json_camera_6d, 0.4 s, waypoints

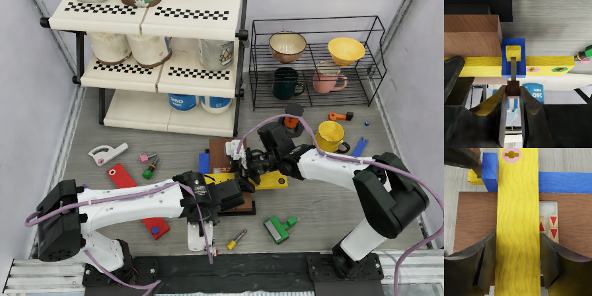R 28 94 958, -86 30 42, -4 -85 53, 50. L -51 124 892, -1 18 98, -100 4 -2, 14. Camera 953, -1 -53 -85
{"right": {"position": [0.028, 0.094, 0.958], "rotation": [-0.511, -0.438, -0.739, -0.038, -0.848, 0.529], "gripper": 0.050}, "left": {"position": [-0.051, 0.124, 0.892], "rotation": [0.043, 0.983, -0.179, -0.999, 0.041, -0.018], "gripper": 0.014}}

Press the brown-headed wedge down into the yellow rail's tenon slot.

{"right": {"position": [0.034, 0.104, 0.965], "rotation": [-0.542, -0.454, -0.707, -0.029, -0.831, 0.556], "gripper": 0.009}, "left": {"position": [-0.054, 0.135, 0.902], "rotation": [0.036, 0.980, -0.195, -0.999, 0.029, -0.037], "gripper": 0.000}}
